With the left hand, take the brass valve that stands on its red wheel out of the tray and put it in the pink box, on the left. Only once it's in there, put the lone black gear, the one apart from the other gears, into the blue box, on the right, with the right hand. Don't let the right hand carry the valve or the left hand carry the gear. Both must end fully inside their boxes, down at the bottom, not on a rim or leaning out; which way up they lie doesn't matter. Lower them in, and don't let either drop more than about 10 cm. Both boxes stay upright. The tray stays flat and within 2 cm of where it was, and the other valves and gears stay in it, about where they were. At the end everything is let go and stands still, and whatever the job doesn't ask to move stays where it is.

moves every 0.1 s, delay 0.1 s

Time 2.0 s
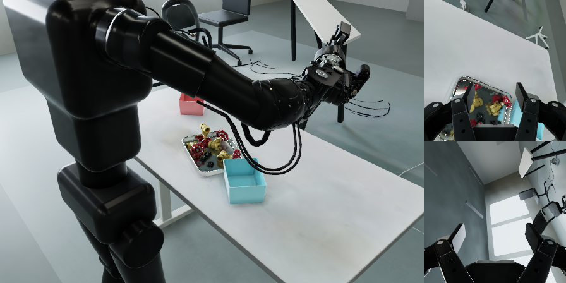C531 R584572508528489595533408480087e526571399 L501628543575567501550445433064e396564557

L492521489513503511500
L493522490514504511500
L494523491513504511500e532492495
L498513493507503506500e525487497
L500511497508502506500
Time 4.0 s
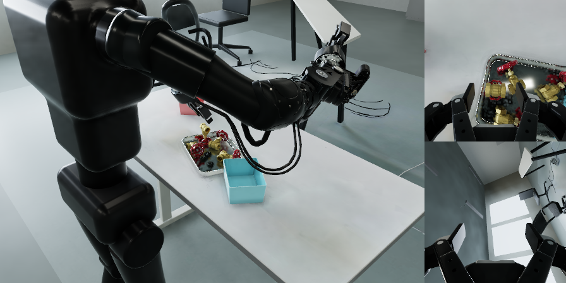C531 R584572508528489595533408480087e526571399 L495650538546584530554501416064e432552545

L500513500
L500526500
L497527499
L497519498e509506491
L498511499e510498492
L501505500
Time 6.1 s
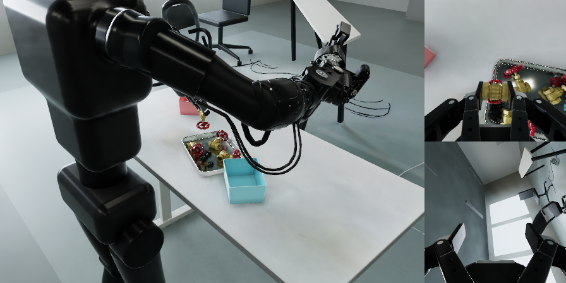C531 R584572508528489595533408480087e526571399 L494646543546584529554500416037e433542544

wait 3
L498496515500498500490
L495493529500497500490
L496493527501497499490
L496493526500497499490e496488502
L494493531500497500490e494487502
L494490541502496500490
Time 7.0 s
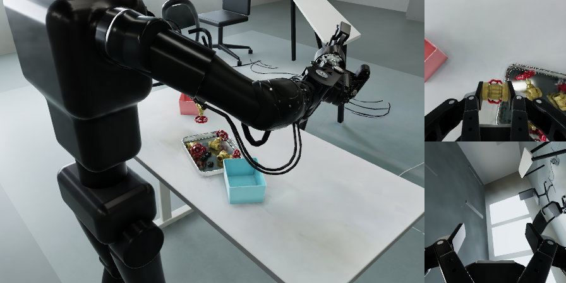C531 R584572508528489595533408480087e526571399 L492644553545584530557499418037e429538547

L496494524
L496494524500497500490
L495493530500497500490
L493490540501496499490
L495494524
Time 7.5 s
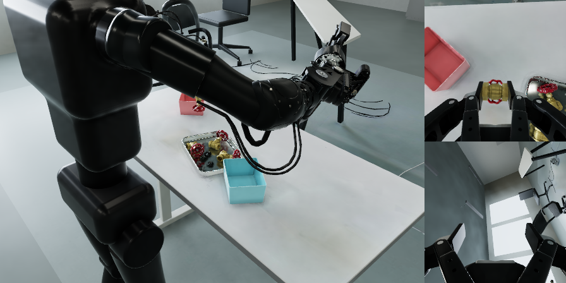C531 R584572508528489595533408480087e526571399 L489641568543584533561500420037e425536549

L495494525501497500490
L495494530500497500490
L493492540501495499490
L494496525501497500490
L493497523500498500490
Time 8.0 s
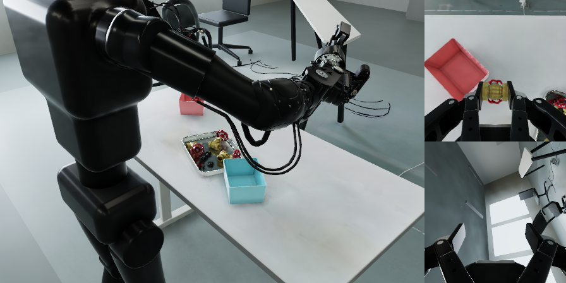C531 R584572508528489595533408480087e526571399 L487637583542584535565500424037e420535552

L493496529500498500490
L491494540501496500490
L494497524
L494501524
L493506530
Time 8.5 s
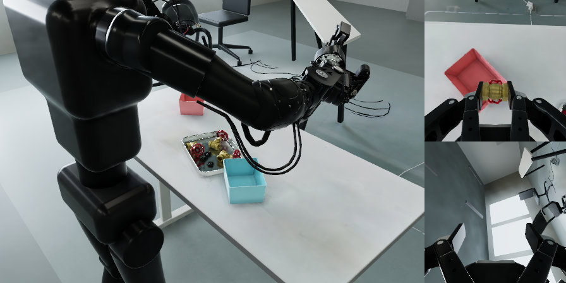C531 R584572508528489595533408480087e526571399 L484635595541584536567499426037e418537553

L491505531
L494518519
L497531512
L496526505
L497521501
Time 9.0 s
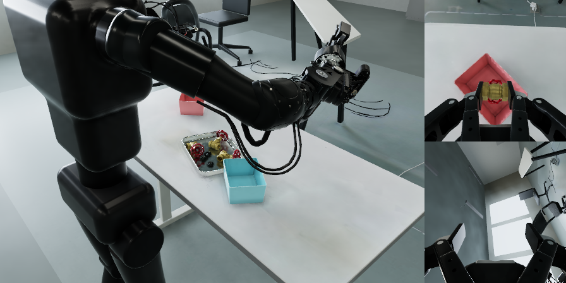C531 R584572508528489595533408480087e526571399 L482643606541583537567500426037e419547554

L500522501
L499525499
L499521498
L500517499
L500510499
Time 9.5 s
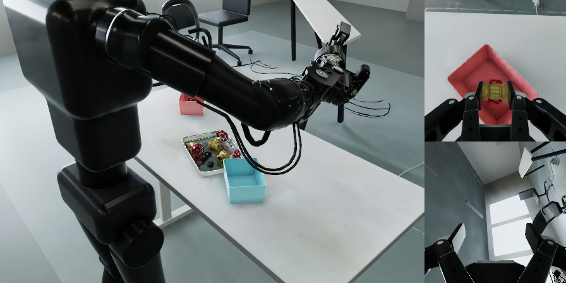C531 R584572508528489595533408480087e526571399 L481653607541584537567500426037e421556552

L500508499
L501508500
L500510499
L499509499
L499508499
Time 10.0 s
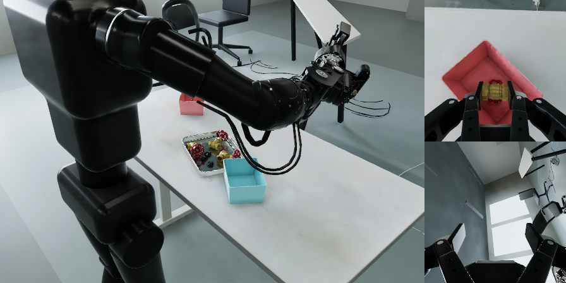C531 R584572508528489595533408480087e526571399 L482657607541584537567500426037e422561551

L500509499
L500507499
L500504499
hold
hold
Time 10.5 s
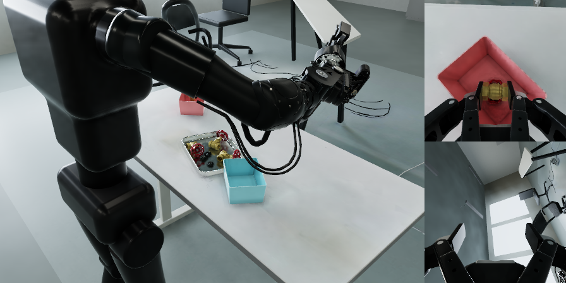C531 R584572508528489595533408480087e526571399 L482659607541584537567500426037e422564549

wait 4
L500500500500500500516
L500500500500500500516
L500500500500500500514
hold
hold
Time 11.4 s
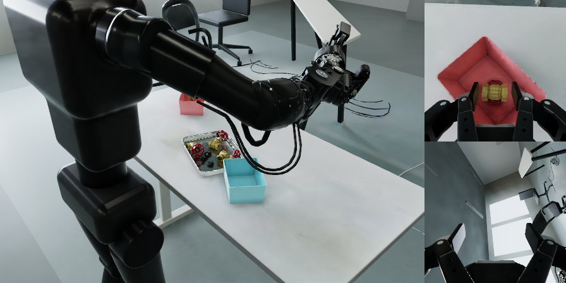C531 R584572508528489595533408480087e526571398 L482660607541584537567500426052e422564550

hold
hold
R489510500496499504460 L499487499
R477520499492497508460 L499474499
R479518499494497506463 L500474504
R481518498494499506483 L499475503
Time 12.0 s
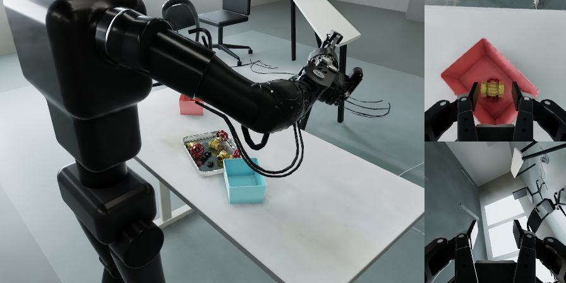C531 R578576508526496596539409486050e525570395 L482654605541584536567500426052e421557552

R476523498491499509493 L496473499
R471525498490497509500 L497467501
R472524498490498508500 L497471501
R473524498490500508500 L496475500
R472524499490500508500 L495477500
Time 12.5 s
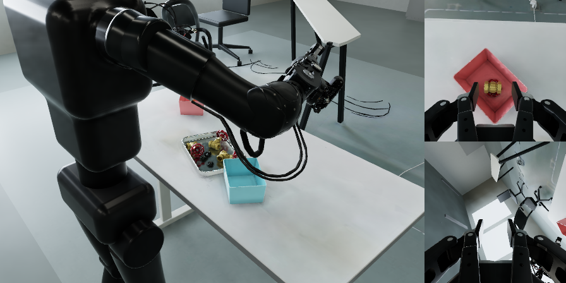C531 R566588508524515596552415501038e524569390 L480642604541584536567499426052e418544554

R471524498490500508500 L497486502
R471524498490500508500 L498494502
R472524499490500508500 L497500501
R472524499490501508500 L498499502
R470523499489502508500 L498499502
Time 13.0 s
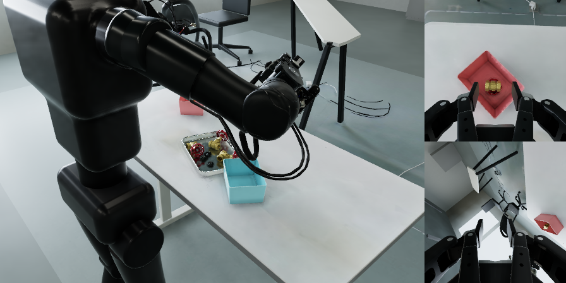C531 R553601507522536591565425515038e523569388 L480637604541584536567499426052e416540555

R470522500490501508500 L498499502
R470521501491502507500 L499500502
R471523500490503507500
R471520502491502507500
R472520501491503507500
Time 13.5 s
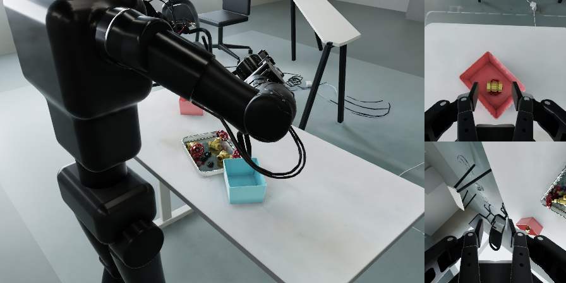C531 R539613505520556580575438524038e524571392 L480637605541583537567500426052e416539555

R470521501490504508500
R472519502491504507500
R474518502491504506500e521460533
R478518499490505504500
R481513502492504503500
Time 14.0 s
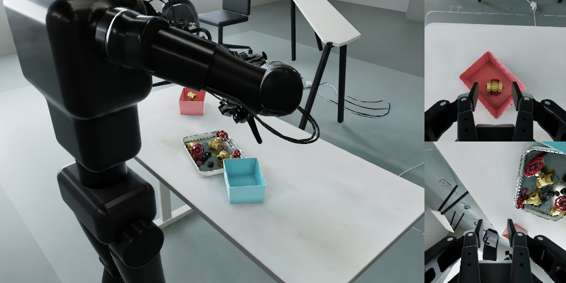C531 R524626504517573566586456525038e528565404 L479637605541584537567500426052e416540555

R476516503492505504500e503485536
R475519502491507505500
R477515503492504505500
R478518502492505506500
R479523500491508507500
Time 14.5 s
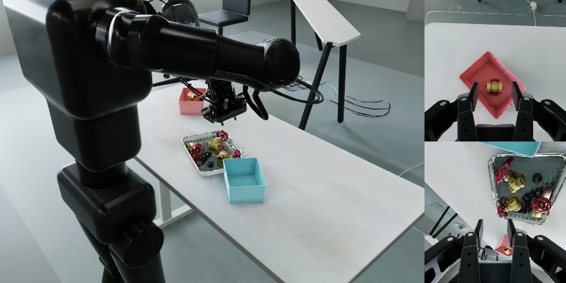C531 R513636504516584552593469521038e529560421 L479637605541584537567500426052e416540555

R480519501493506505500
R483522501493506505500
R482529500491509508500e489503527
R486524499493507506500e492496524
R494519503495506504500
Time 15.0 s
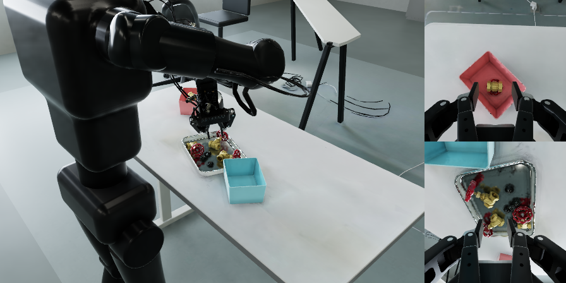C531 R503648503511593536598484511038e525564433 L479637605541584537567500426052e416540555

R494523501494507506500
R493523500494507506500
R494515499496505504500e494494516
R496512500497504503500e495489516
R502510502497503502500
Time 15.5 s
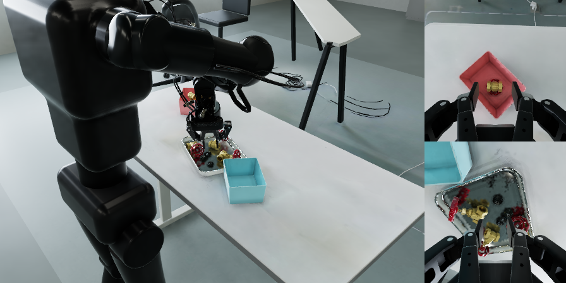C531 R500658503506596527600494500038e521565440 L479637605541584537567500426052e416540555

R501510502498504503500
R499509500498503502500
R498508499498503502500e494491513
R498508500498502502500e494488515
R503506503498501500500
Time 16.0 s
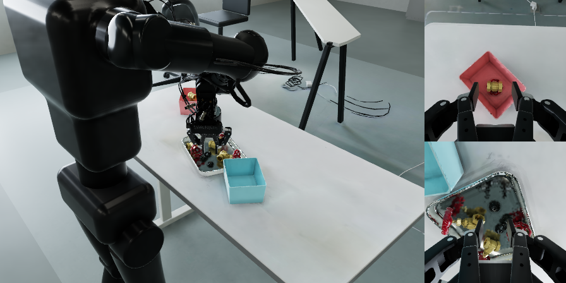C531 R500663503503597522600499494038e519563444 L479637605541584537567500426052e416540555

R500506501498502502500
R499504500
R499503499e497493507
R499501499e497492507
R502499502
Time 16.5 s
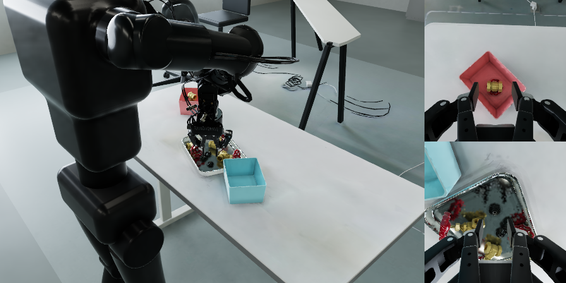C531 R500665503501598520600501492038e517562447 L479637605541584537567500426052e416540555

hold
hold
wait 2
R500511499
R500522499
R499523498
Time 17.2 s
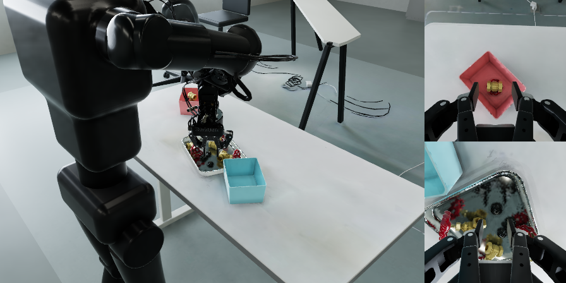C531 R500668503502598521600500493038e516562448 L479637605541584537567500426052e416540555

R498517499
R499510500
R499506500
R500503500500501500462
R500501500500501500462
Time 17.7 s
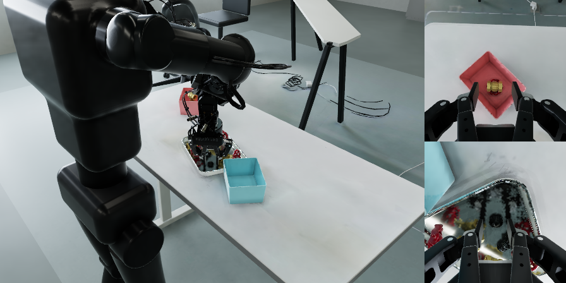C531 R500674503501598520600500492031e513567449 L479637605541584537567500426052e416540555

R500500500500500500476
R499500500500500500480
R499500500500500500480
R500500500500500500480
R500487500
R500474500
R502463502
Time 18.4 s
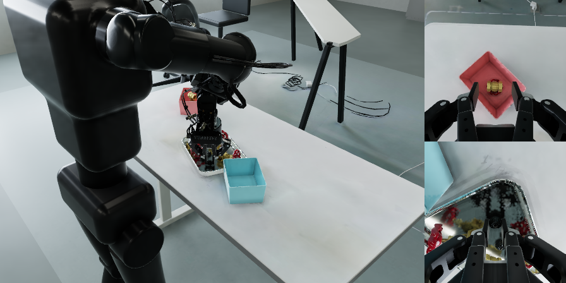C531 R499671502501598520600501492020e514565449 L479637605541584537567500426052e416540555

R503458501e511464499
R503461502e508464500
R506466502
R504481501
R503493501
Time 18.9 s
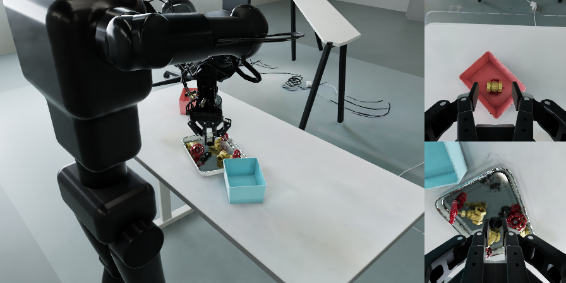C531 R499654503501598520600500492020e519551448 L479637605541584537567500426052e416540555

hold
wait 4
R506499493499492499490
R512497485498484498490
R516497481497483498490
R515497482497483499490e501477498
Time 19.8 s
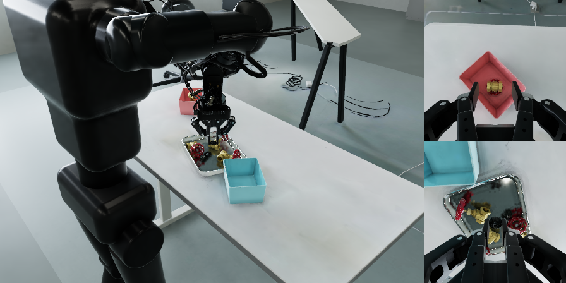C531 R503652499500598519600498508020e520547446 L479637605541584537567500426052e416540555

R515496482497483498490e498475502
R518495483497482497490
R516496483497482498490
R516496482497483498490
R515496482497483498490e495481502
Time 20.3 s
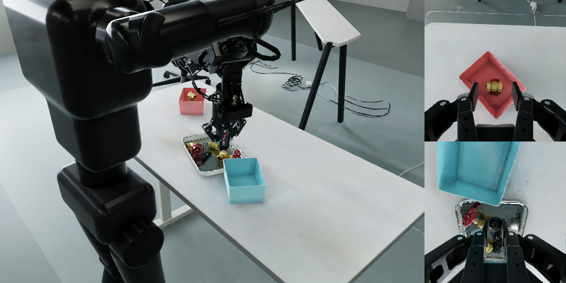C531 R510651490498599512592497540020e521538445 L479637605541584537567500426052e416540555

R515496482497483498490e494481504
R516496482497481498490
R514497483497482499490
R515499482497483498490
R514501482497482498490
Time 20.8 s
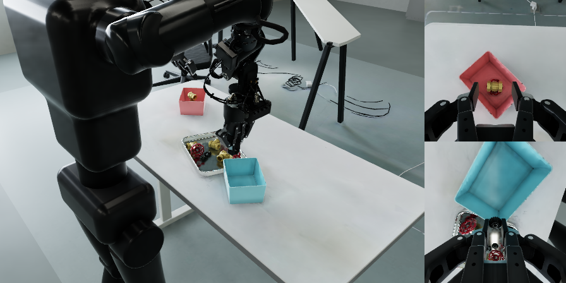C531 R518649481498600507573497568020e520532444 L479637605541584537567500426052e416540555

R513507483497482499490
R512512484497483499490
R509518488497483498490
R505522491496482498490
R501528495498490500490
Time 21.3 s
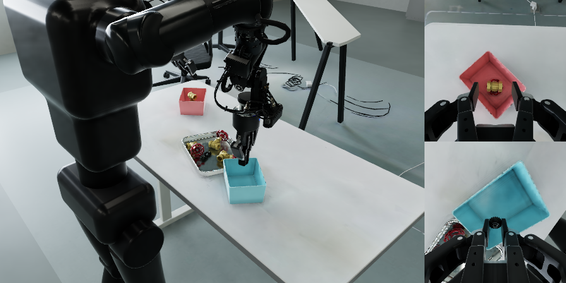C531 R524654474500600501547499588020e520534445 L479637605541584537567500426052e416540555

R499529497
R499526497
R499521498
R499514499e504516496
R499511499e504514495
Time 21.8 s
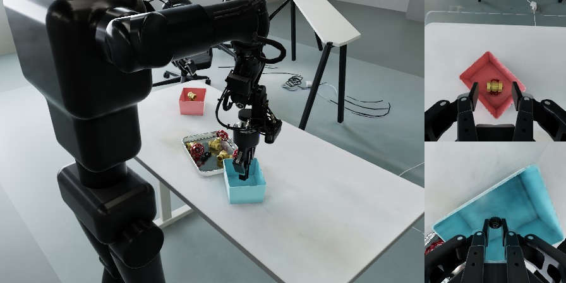C531 R524666473500600500542500591020e519544448 L479637605541584537567500426052e416540555

R499511499
R499511499
R499509500
R499508500
R499508500
